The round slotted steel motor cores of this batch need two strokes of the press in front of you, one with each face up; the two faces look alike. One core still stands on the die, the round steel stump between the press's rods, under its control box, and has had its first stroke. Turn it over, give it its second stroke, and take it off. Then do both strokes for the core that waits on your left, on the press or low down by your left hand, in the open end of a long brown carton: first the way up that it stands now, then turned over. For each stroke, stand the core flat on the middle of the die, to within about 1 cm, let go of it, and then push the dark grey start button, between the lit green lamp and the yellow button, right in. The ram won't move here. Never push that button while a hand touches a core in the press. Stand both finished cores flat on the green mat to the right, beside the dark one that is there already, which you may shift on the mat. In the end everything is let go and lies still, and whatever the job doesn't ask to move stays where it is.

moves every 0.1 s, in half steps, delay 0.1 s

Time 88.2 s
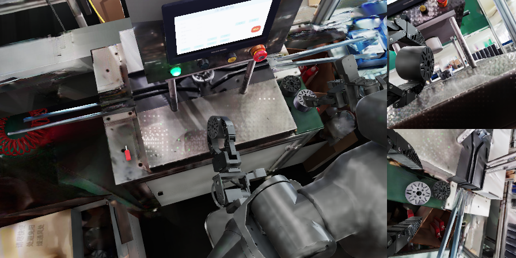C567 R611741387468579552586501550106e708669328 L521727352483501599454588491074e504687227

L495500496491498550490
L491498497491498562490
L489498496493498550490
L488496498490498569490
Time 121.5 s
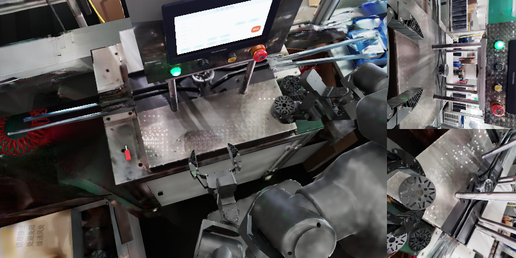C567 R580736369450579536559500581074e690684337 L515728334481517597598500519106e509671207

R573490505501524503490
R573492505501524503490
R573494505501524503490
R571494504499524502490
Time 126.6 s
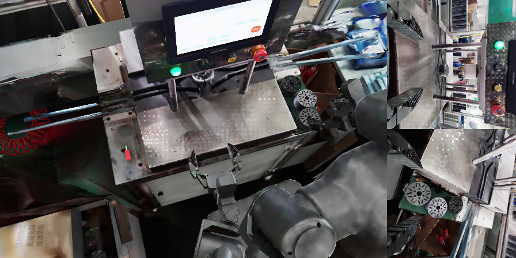C567 R610741366463579549581501559106e713664322 L515728334481517597598500519106e509671207

hold
hold
hold
hold
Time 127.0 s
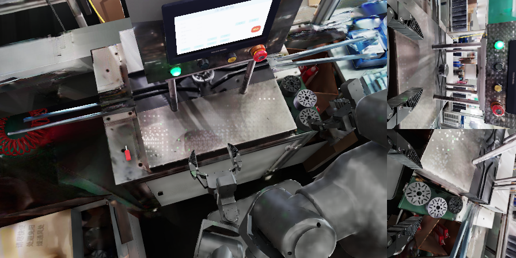C567 R610741366463579549581501559106e713664322 L515728334481517597598500519106e509671207

hold
hold
hold
hold
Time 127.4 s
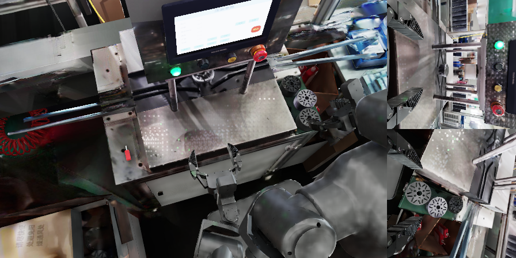C567 R610741366464579549581501558106e713664322 L515728334481517597598500519106e509671207

hold
hold
hold
hold
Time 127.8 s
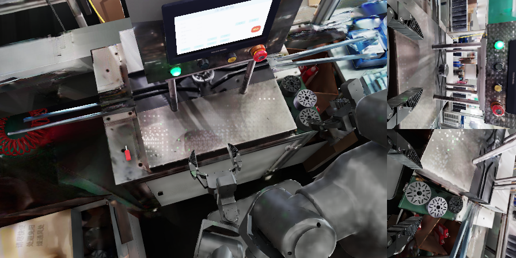C567 R610741366464579549581501558106e713664322 L515728334481517597598500519106e509671207

done
